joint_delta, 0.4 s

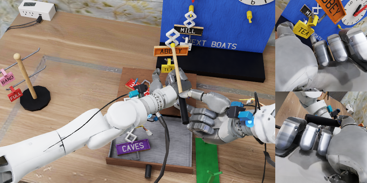R joints -19 -65 -45 -119 148 -32 -48, 505 -30 253, 29 96 4, 8 -7 99, 13, tips -39 -148 231, -39 -171 232, -15 -140 134, 6 -140 130, 26 -146 123. L joints 21 31 61 -85 152 -5 -2, 696 20 131, 97 25 0, 25 -97 -1, 52, tips -46 140 226, -47 204 228, -16 156 126, 5 157 121, 24 162 112. Camera 36 -18 883, 59 12 -80, 20 -98 0

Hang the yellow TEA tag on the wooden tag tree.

R500500500500500500500487t500500500i500500500r500500500 L500499498503497504502481t503507499i502494499
